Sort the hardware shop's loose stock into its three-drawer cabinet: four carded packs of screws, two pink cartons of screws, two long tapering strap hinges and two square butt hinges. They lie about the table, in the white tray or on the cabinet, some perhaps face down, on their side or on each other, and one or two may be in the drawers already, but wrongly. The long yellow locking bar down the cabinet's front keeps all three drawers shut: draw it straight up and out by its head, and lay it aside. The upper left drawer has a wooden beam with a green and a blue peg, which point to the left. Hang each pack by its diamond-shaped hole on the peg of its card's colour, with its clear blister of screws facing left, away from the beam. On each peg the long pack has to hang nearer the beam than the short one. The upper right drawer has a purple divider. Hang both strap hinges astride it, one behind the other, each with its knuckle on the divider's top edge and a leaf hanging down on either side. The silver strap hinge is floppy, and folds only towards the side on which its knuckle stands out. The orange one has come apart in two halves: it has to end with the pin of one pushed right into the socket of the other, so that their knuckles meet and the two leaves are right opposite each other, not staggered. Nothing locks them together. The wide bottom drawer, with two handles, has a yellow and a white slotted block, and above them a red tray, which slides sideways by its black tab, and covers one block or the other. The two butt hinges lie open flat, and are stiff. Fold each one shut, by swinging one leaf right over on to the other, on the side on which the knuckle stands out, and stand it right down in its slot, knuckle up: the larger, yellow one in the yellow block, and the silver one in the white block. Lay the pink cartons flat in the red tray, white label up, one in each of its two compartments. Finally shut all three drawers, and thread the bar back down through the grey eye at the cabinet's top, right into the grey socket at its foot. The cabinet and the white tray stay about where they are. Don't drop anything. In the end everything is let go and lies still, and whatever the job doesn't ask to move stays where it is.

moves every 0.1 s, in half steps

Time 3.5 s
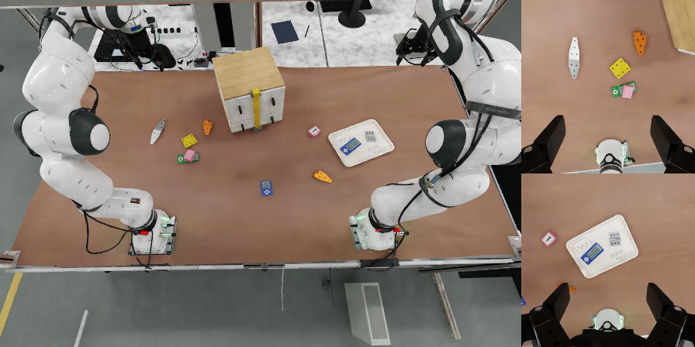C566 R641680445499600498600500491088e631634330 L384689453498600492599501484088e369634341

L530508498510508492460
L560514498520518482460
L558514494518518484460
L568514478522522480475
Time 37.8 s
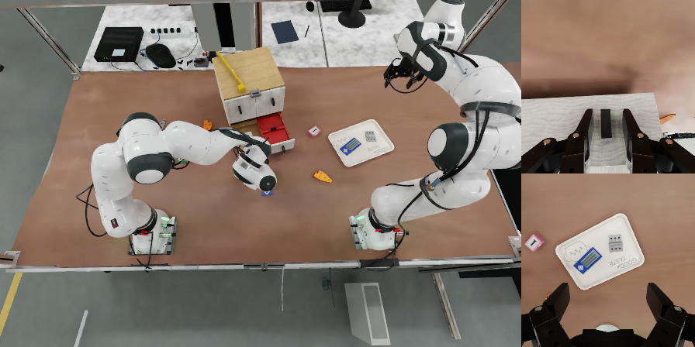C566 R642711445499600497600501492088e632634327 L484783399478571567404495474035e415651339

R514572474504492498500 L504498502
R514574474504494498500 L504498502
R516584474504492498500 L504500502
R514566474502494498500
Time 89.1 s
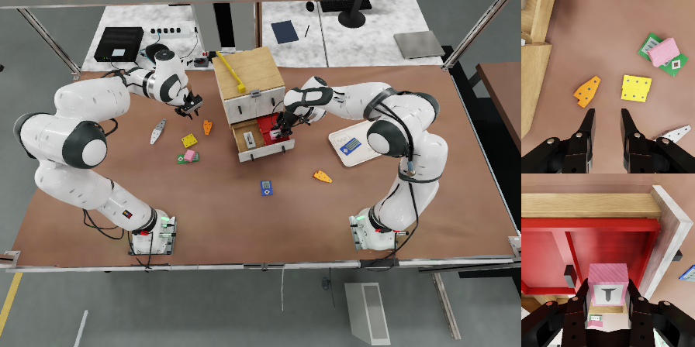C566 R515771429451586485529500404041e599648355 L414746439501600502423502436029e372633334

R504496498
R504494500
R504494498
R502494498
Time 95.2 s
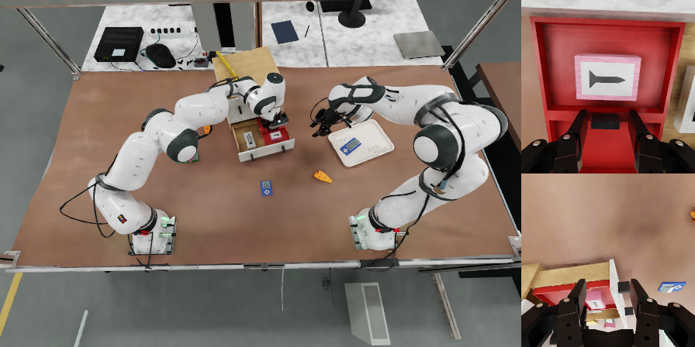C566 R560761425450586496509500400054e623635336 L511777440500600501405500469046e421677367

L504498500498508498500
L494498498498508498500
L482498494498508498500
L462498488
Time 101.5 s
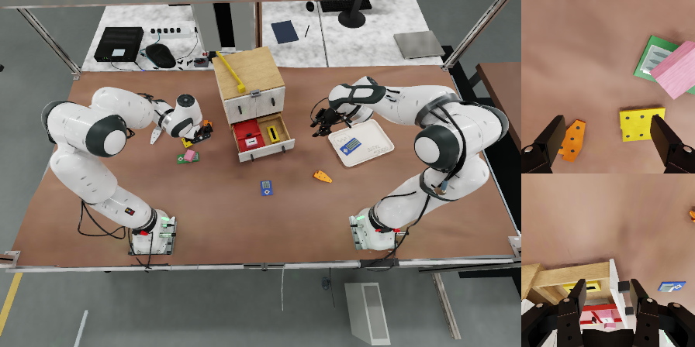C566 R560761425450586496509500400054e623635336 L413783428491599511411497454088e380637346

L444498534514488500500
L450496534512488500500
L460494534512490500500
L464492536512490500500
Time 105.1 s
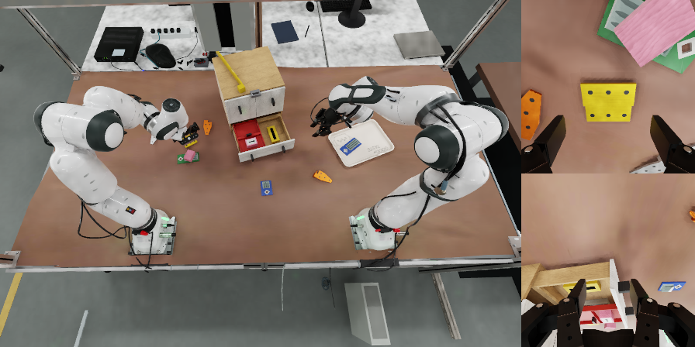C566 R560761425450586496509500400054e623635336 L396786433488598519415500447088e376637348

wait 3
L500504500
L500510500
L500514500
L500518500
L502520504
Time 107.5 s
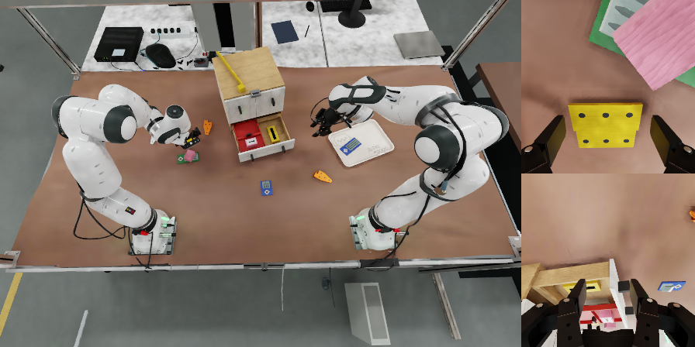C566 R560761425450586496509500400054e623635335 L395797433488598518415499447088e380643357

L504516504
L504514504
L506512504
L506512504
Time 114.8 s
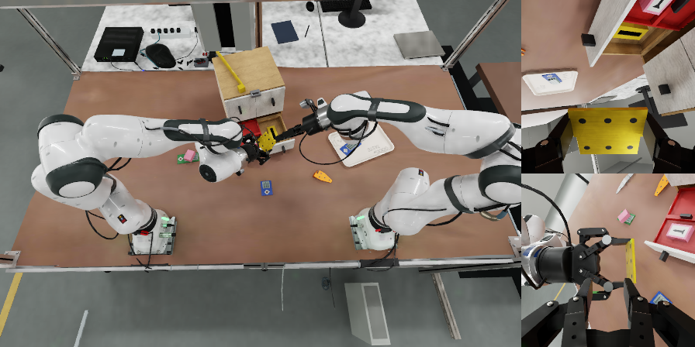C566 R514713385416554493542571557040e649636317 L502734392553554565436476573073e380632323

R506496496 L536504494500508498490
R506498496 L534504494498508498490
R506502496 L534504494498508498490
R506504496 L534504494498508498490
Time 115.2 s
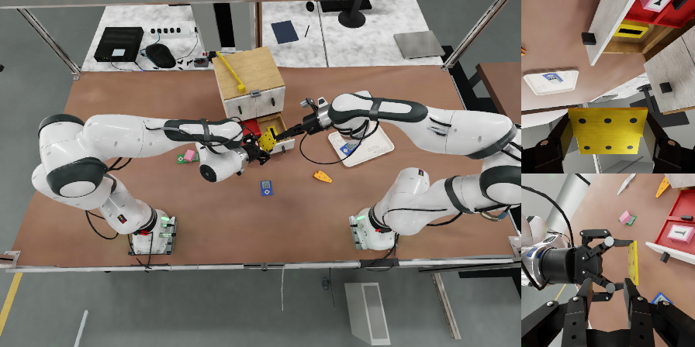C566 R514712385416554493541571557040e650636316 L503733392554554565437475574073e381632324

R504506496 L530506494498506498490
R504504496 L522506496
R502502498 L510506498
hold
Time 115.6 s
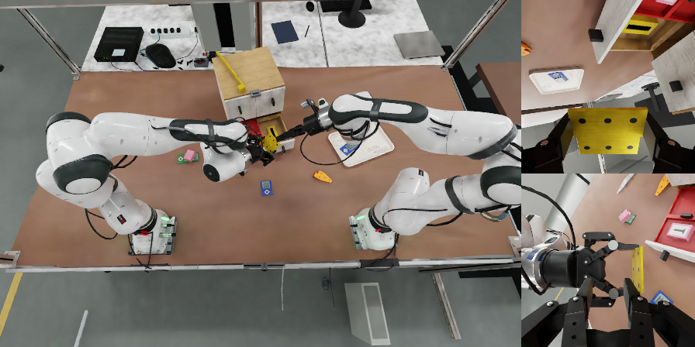C566 R515713384416554493541571557040e650636316 L507735391556554563439476575073e383633326

L496498500
L494494500
L494494498
L496494498
L496494498
L494494498
L494494498
L494494498
L494494498
L494494498
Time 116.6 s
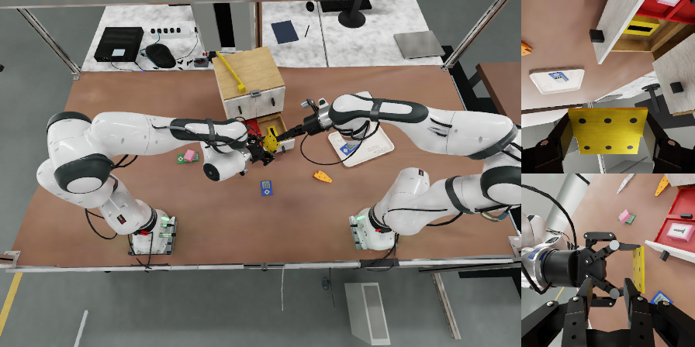C566 R515713384416554493541571557040e650636316 L507735391556554563438477575073e383633326

L494494498
L494498498
L494500498
L494502498
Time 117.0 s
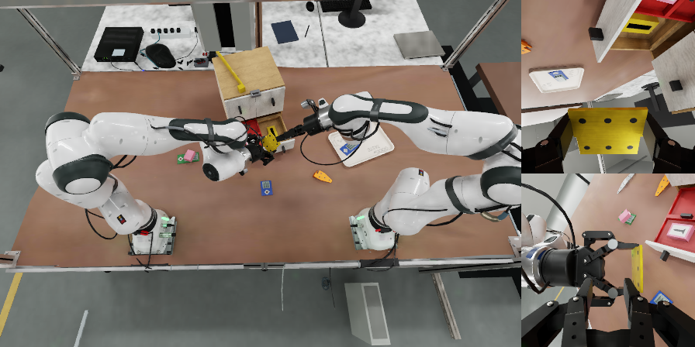C566 R515713384416554493541571557040e650636316 L506734391556554563438477575073e383633325

L496504498
L498502500
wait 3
R486510500
R472520500
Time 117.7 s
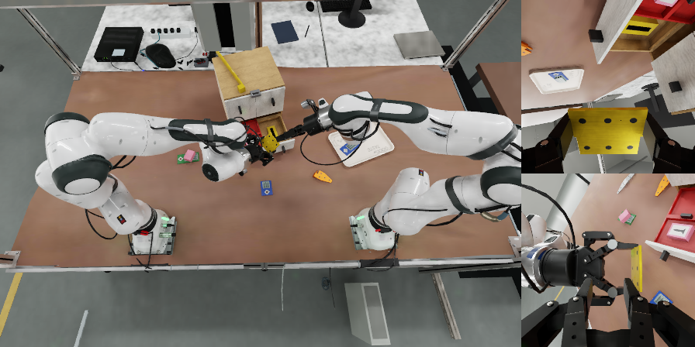C566 R514713384416554493541571557040e650636316 L506734391556554563438476575073e383633325

R458528498
R446538500
R438546506
R432548514
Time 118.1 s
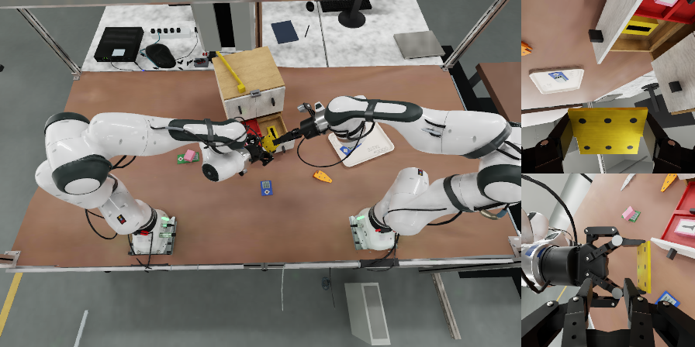C566 R511715381415553491539573556040e647635318 L506734391556554563438476575073e383633325

R442540518
R454530520
R468522522
R476514520
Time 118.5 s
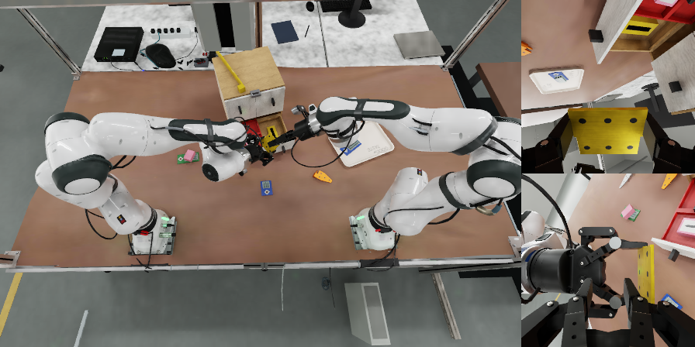C566 R506719382416554491540572556040e641634320 L506734391556554563438476575073e383633325

R488520526
R498528530
R508538534
R514542538
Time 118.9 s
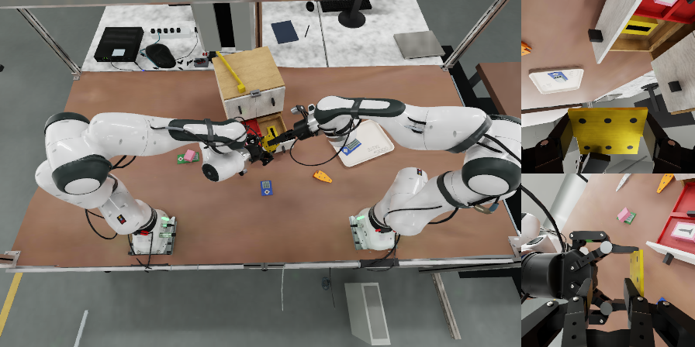C566 R507722385416554493541571557040e639634322 L506734391556554563438476575073e383633325

R510542534
R506540530
R502536526
R496534520
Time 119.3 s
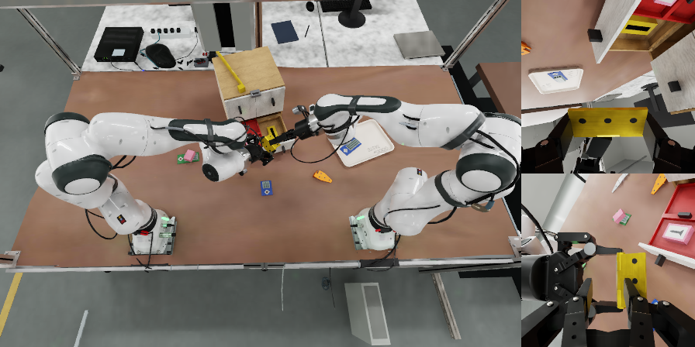C566 R508726388416554494541571557040e636634323 L506734391556554563438476575073e383633325

R490532516
R488530512
R484528508
R482526506
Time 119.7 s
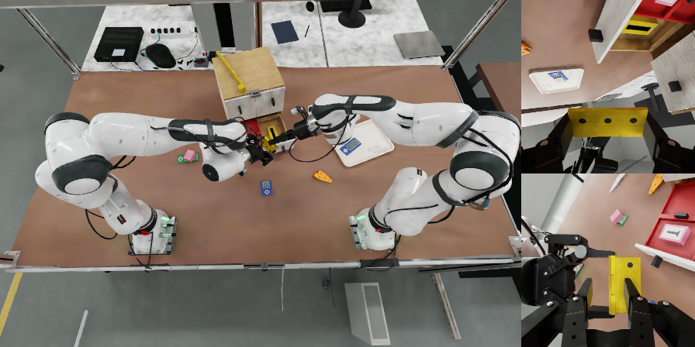C566 R507728390416554494542571557040e634633325 L506734391556554563438476575073e383633325

R480522504
R482518502
R486514500
R488510498
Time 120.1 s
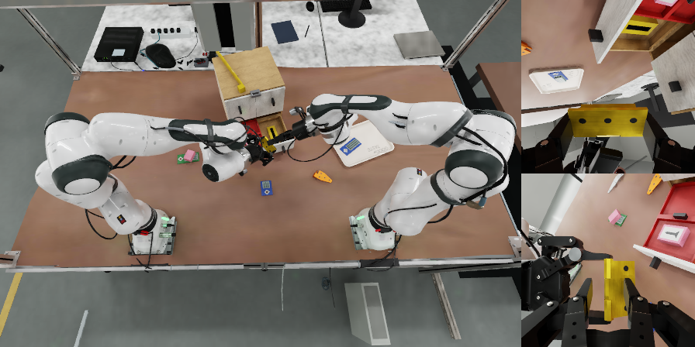C566 R506730391416555495542570557040e631633326 L506734391556554563438476575073e383633325

R490508496
R490506496498496500485
R492506496498496500485
R492506496498496500485
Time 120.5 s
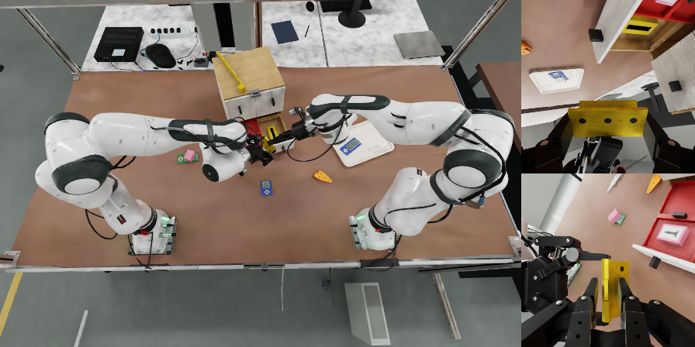C566 R506731391417555494542571557026e630633326 L506734391556554563438476575073e383633325

R492502496
R492498496
R494498494
R496498494
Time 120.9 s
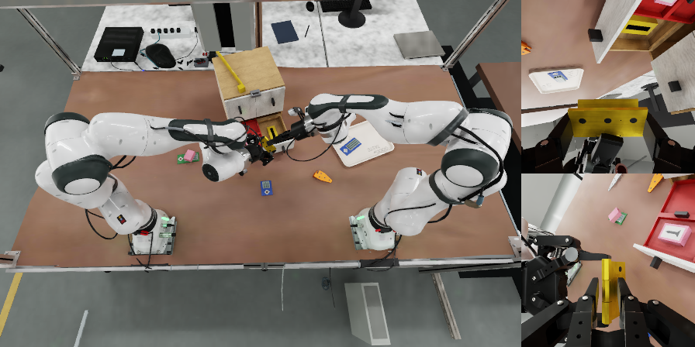C566 R505731391417555493542571557025e629634326 L506734391556554563438476575073e383633325

R498498496
R500496498
R500496498
hold
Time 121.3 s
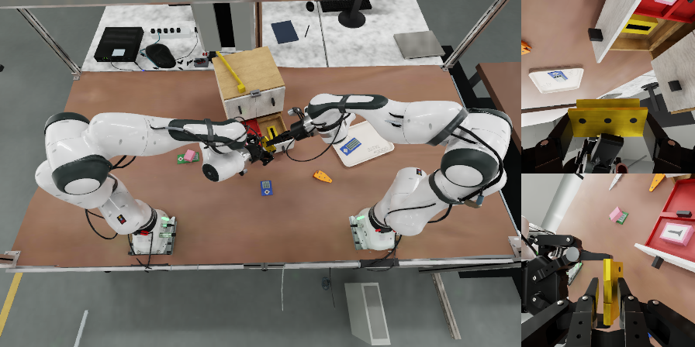C566 R505731390416554493541571557025e629634327 L506734391556554563438476575073e383633325

R502498500500500500475
R502498500500500500475
R502498500500500500476
R502498500500500500488 L498506500
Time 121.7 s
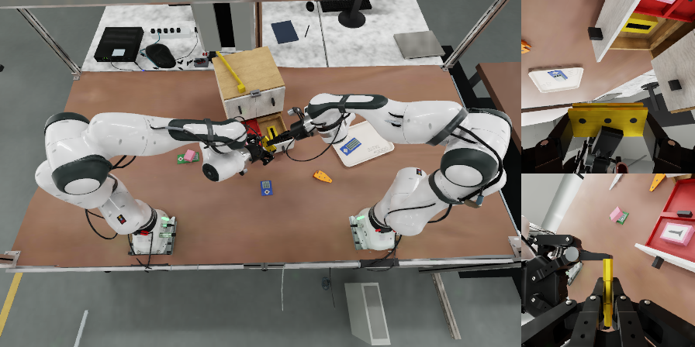C566 R505731390416554492541571557012e629634327 L506733391556553563438476575073e383633325

R502498500500500500488 L498506498
R502498500500500500488 L498506498
L498506498
L498506498
L498506498
L498506498
L498506498
L498506498
L498506498
L498506498
L498506498
L498506500
L498506500
L498506500
L498504500
L498504500
L498504500
L498504500
L498504500
L498504500
L498504500
L498504500
L498504500
L498504500
L498504500500500500516
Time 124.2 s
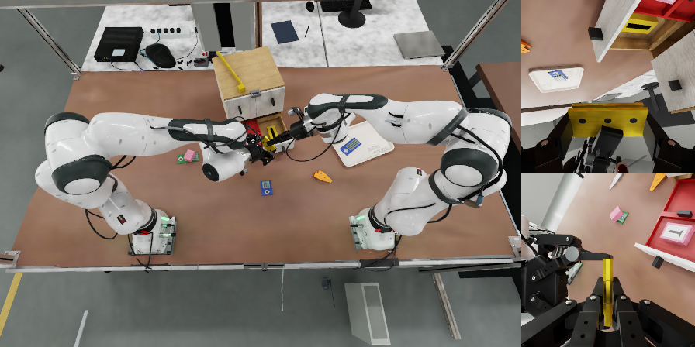C566 R505731390417554492541571557012e629634327 L506733391556553563438477575073e383633325

L498504500500500500516
L498504500500500500516
L500502500500500500511
L504492502
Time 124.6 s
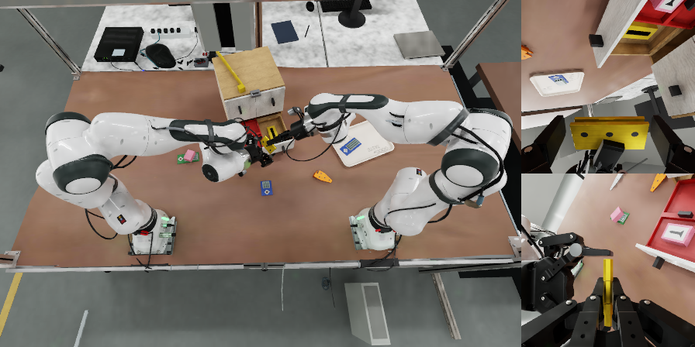C566 R505730390416554492541571557012e630634327 L505736391555555562438476575088e383633325

R502504500 L508484504
R502506500 L508484504
R502506500 L508484504
R502506500 L506484502
R502506500 L504488502
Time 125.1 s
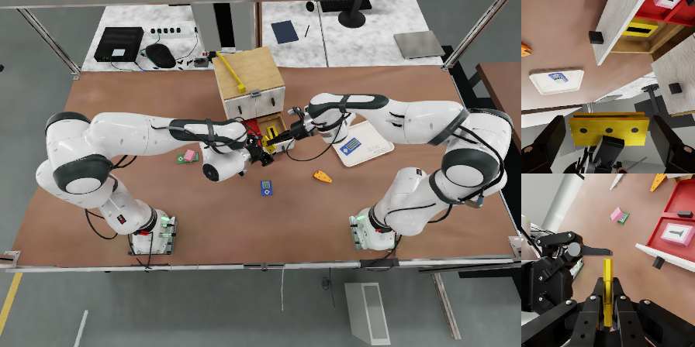C566 R505731390416554492541571557012e630634327 L506735391556554563438477575088e383633326

R502504500 L502492500
L500496498
hold
L482482480
L464466460
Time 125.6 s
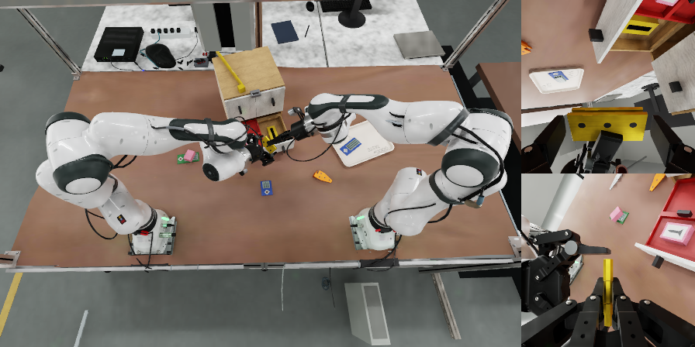C566 R505731390416554492541571557012e630634326 L506734391556554563438477575088e383633326

L452456448
L430450440502494500500
L412450436504490502500
L420462448506490502500
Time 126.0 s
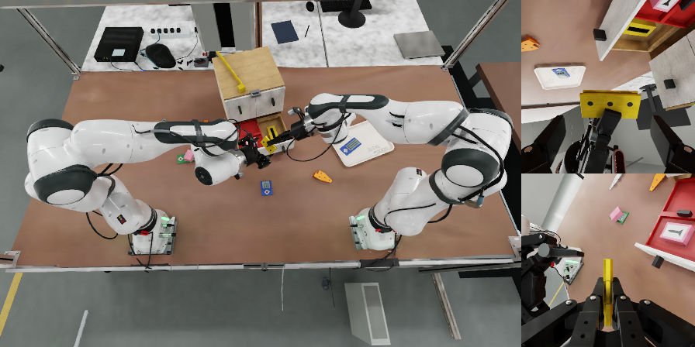C566 R505731390416554492541571557012e630634327 L501728384556554563436480574088e375631318

R502514528504504494490 L420484468506482502500
R506530554506508486490 L420506490508474500500
R506540572508510480490 L424522502506470502500
R502548590510514472490 L424534508506464502500
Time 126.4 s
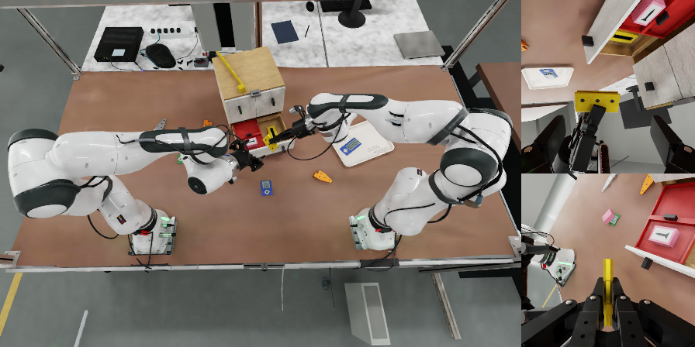C566 R508733395419558496546568558012e628634327 L491727383549553570428478566088e368631311

R496552602512518466490 L424538512504460498500
R488548594510518468490 L432532510504464496500
R486548596512520466490 L430532508504462496500
R486550598512520464490 L428534510504460496500
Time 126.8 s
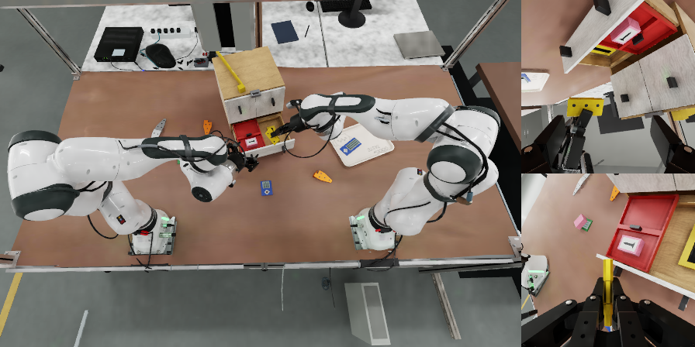C566 R510739407429570506561556557012e622634330 L483733385536551578417479552088e368631309

R486544590512518468490 L434530510504462496500
R486546594512520468490 L432536510504460496500
R488548598514522464490 L428542512502458496500
R488542586512520470490 L440542508502464498500
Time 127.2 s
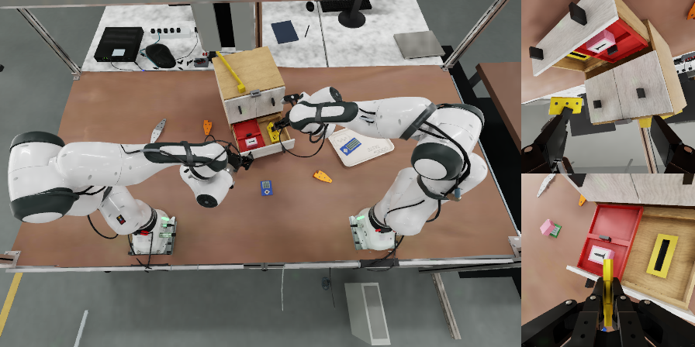C566 R511744418443581517574541553012e614636333 L473736388521548585408481534088e369631309

R486548588514522466490 L436552510500460498500
R490552592516522464490 L432558512500454498500
R492560596518526458490 L422566516500448496500
R490564592520526456490 L420570516500446496500
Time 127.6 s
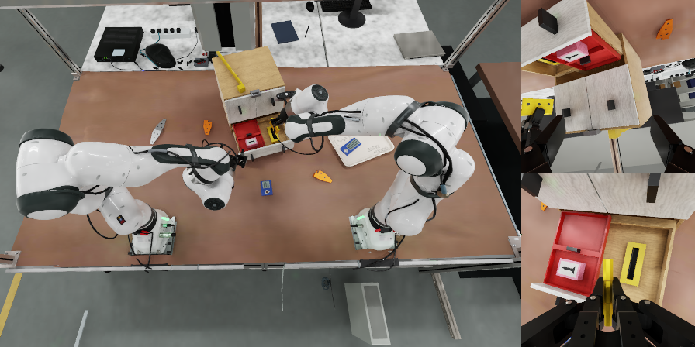C566 R513750429462588527586523546012e606639336 L463741391504546588402484512088e373631311

R484568578522526454490 L420570516500446496500
R480570566522526452490 L422568518500444498500
R478570554522524452490 L426566518500444498500
R478568550524524452490e362576479 L426568520500444498500
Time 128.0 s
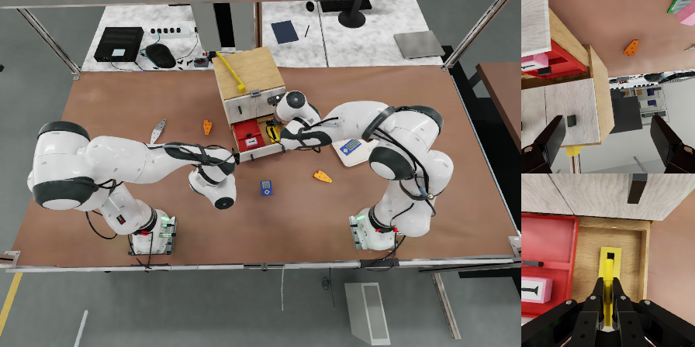C566 R514760435487592537594499535012e592644336 L450749395482545587402488486088e380632317

R478578546522518460490e370580485 L430566520500446498500
R480588544520514468490 L430566518498446498500
R484576540516510476490 L444554514498456498500
R488550534514506482490 L440554514498454498500
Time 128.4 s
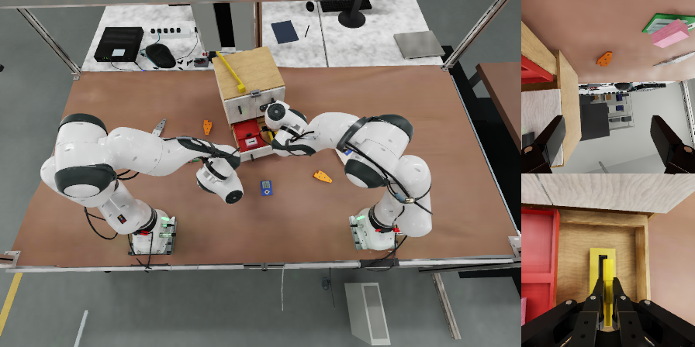C566 R513772438502591542595485528012e579653335 L441756398464546581407491464088e388634325

R488522528510502488490 L432554516500450498500
R486500520508500492490 L422558518500446498500
R490490516508500494490 L420564518500442498500
R492490514506500496490 L418568518500442498500
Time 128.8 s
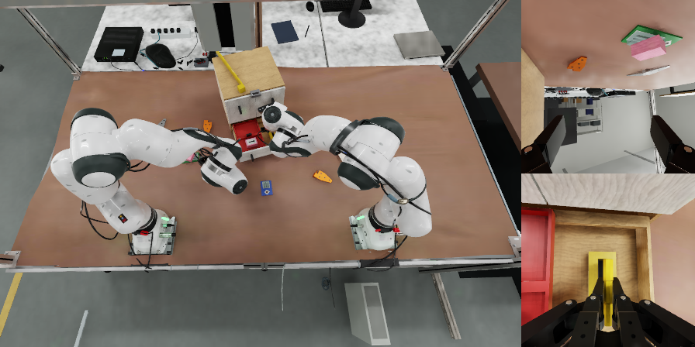C566 R512774440505590544595482527012e575656335 L430762401447547571419495442088e393637332

R492494512506500496490 L418568518500440498500
R492496508506500496490 L418566516500440498500
R494500506 L418566514500440498500
R496504506 L424560512500444498500
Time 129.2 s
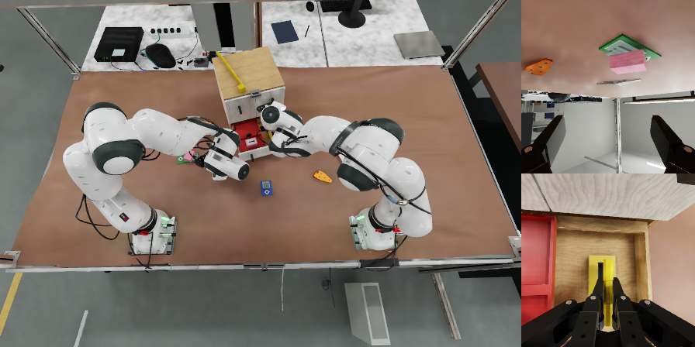C566 R511773440506589546594480526012e575656334 L418770405431549554438499422088e397641342

R498506504 L432554508498450500500
R500504504 L442546504498458500500
L462532498498470502500
L470526494498474502500
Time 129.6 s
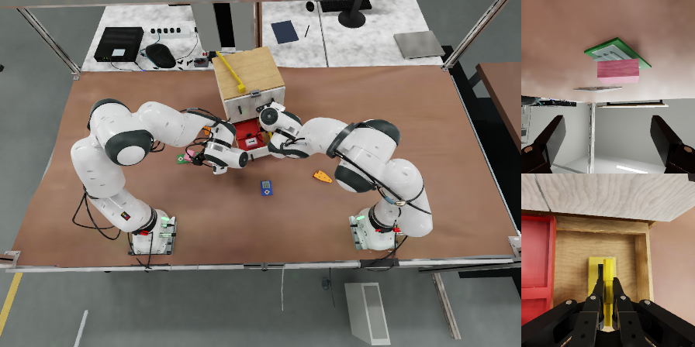C566 R511774441507588547594479526012e573657334 L410776408424550540453500412088e398644348

L474524492498478502500
L474522490498478504500
L474522492498480504500
L476522492498482504500
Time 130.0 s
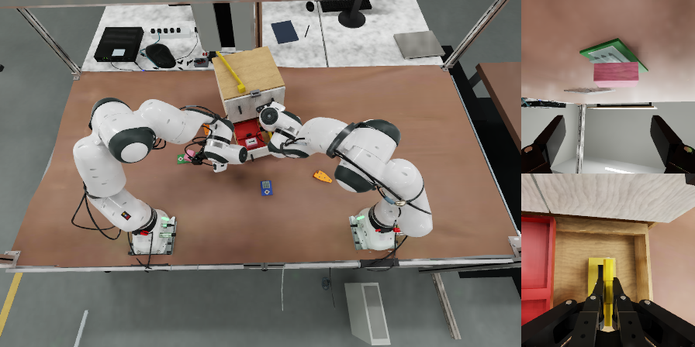C566 R511774441507588547594479526012e573657334 L407778409421551535460501408088e399645351

L476522492498482504500
L478520490498482504500
L478520490498482504500
L482518490496486504500
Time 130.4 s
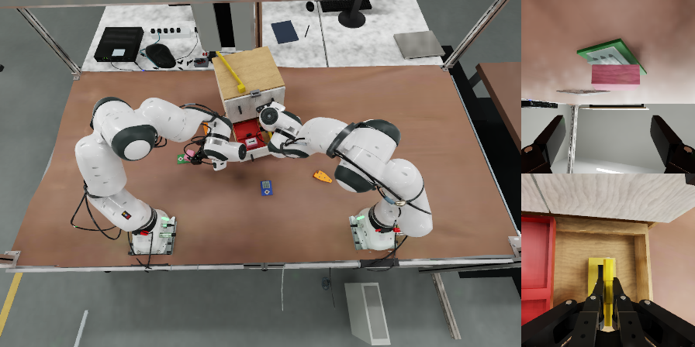C566 R511774441507588547594479526012e573657334 L404779410420551530466502406088e399646353

L488514488496490504500
L492512486496492504500
L494510484496494504500
L494510484496494504500
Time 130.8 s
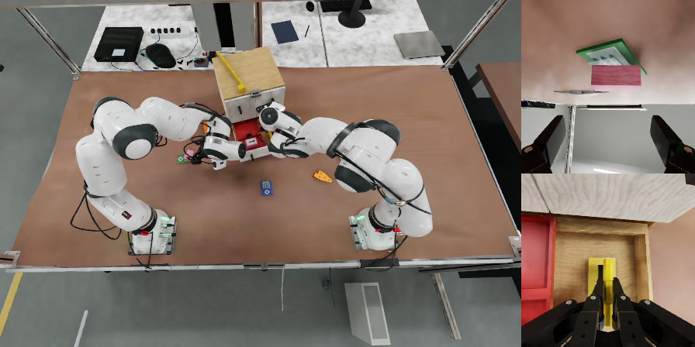C566 R511774441507588547594479526012e573657334 L404780410419551529467502406088e399647353

L494510484496494504500
L496508488498494504500
L498506492
L500502496
